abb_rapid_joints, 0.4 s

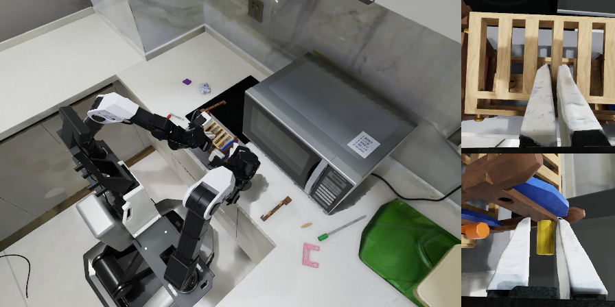R joints 13 121 -43 -55 40 -77, 417 -114 140, 53 79 -29, 53 -5 84, 26. L joints -55 130 -94 16 39 -42, 390 -12 135, 81 0 -58, 0 -100 0, 8. Camera 37 -514 989, 35 39 -85, 74 -67 0
T_ROB_R: MoveAbsJ [13.5,121.3,-43.4,-54.5,40.3,-77.0], vmax, fine, tool0;
T_ROB_R: g_MoveTo 25.7;
T_ROB_L: MoveAbsJ [-54.5,130.1,-94.2,15.5,38.7,-42.1], vmax, fine, tool0;
T_ROB_L: g_MoveTo 7.9;

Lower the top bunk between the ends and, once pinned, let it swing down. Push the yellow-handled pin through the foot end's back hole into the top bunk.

T_ROB_R: MoveAbsJ [11.1,118.4,-40.5,-53.3,40.9,-78.1], vmax, fine, tool0;
T_ROB_R: g_MoveTo 26.8;
T_ROB_L: MoveAbsJ [-56.7,131.4,-73.5,-21.0,49.8,-32.7], vmax, fine, tool0;
T_ROB_L: g_MoveTo 5.6;
